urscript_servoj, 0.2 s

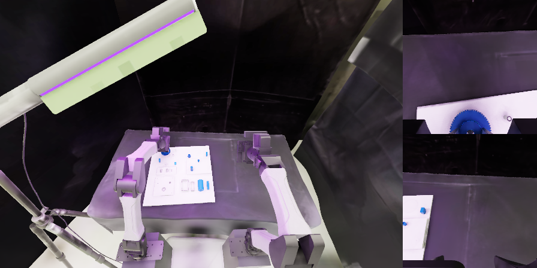R joints -1 71 71 -41 0 1, 335 -255 224, 75 -1 -66, -2 -100 -1, 74. L joints -6 123 92 -19 0 0, 528 200 45, 65 -6 -76, -10 -100 0, 31. Camera -102 -9 882, 67 -3 -74, -3 -100 1
servoj([-0.0125, 1.2452, 1.2344, -0.7111, 0.0013, 0.0098]) # right
rq_move(1) # right
servoj([-0.0977, 2.1418, 1.6080, -0.3252, 0.0015, 0.0034]) # left
rq_move(150) # left

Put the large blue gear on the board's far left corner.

servoj([-0.0962, 2.1611, 1.6044, -0.3226, 0.0044, 0.0036]) # left
rq_move(173) # left
